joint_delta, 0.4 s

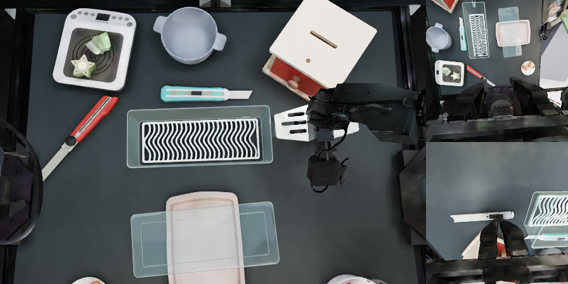R joints -24 6 38 -3 44 -116, 135 -179 21, 1 2 -100, -9 100 2, 0. L joints 4 -41 29 1 80 4, 21 249 282, 0 -41 -91, -100 -2 1, 54. Camera -1 -1 697, 16 1 -99, 0 -100 -1

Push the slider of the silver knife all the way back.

R508491480501535667511
